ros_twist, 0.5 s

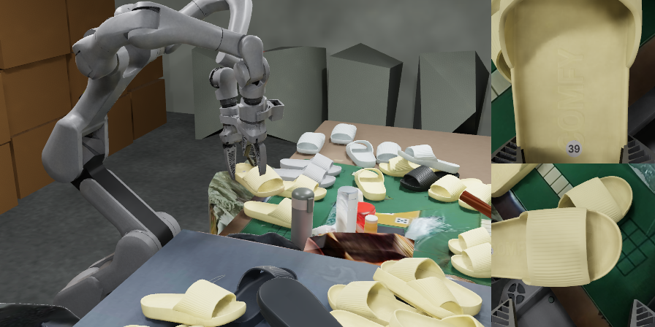R 463 -55 263, -11 36 -93, 73 -60 -32, 94. L 368 112 156, 22 -1 -97, -62 -77 -13, 82. Camera 1026 -1664 879, -32 88 -34, 94 34 0

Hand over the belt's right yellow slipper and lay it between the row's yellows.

right_twist: {linear: {x: 0.027, y: -0.140, z: -0.014}, angular: {x: -0.07, y: -0.20, z: 0.64}}
right_gripper: {position: 0.118}
left_twist: {linear: {x: 0.027, y: 0.125, z: -0.052}, angular: {x: -0.14, y: 0.14, z: 0.67}}
left_gripper: {position: 0.075}
